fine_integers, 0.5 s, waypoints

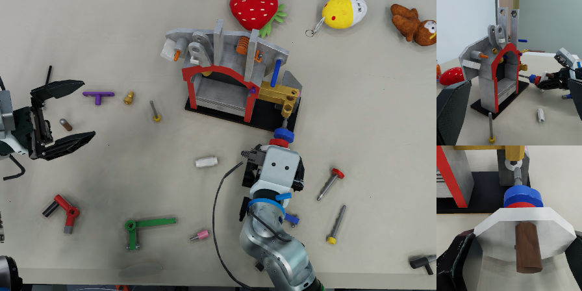R 305 -149 41, 88 -25 -41, -27 -96 1, 66. L 324 157 181, 33 -94 11, -94 -33 1, 82. Camera 80 -42 663, 36 0 -93, 0 -100 0
30491,-14861,4121,24936,-3298,16027,6588,32378,15696,18075,13538,-9534,15089,8200

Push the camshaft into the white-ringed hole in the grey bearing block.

31143,-14450,4438,24967,-3281,16005,2533,32377,15689,18069,13538,-9534,15070,8200
